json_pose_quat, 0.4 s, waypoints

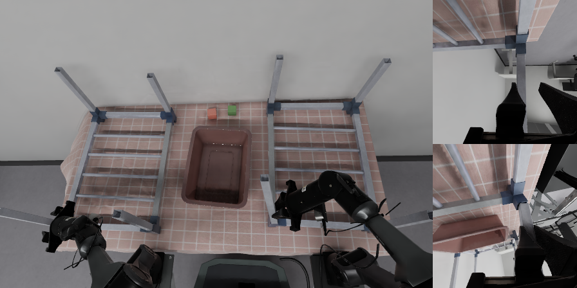R 142 -109 151, -15 56 -81, -97 7 23, 20. L 111 583 171, 16 85 -51, -98 18 0, 49. Camera 5 -2 941, 42 9 -90, 0 -100 -9
{"right": {"position": [0.142, -0.109, 0.151], "rotation": [0.133, -0.624, 0.719, 0.276], "gripper": 0.020}, "left": {"position": [0.111, 0.583, 0.171], "rotation": [0.380, -0.554, 0.669, 0.318], "gripper": 0.049}}

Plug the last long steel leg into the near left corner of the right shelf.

{"right": {"position": [0.150, -0.104, 0.148], "rotation": [0.136, -0.626, 0.722, 0.262], "gripper": 0.000}, "left": {"position": [0.112, 0.583, 0.171], "gripper": 0.050}}
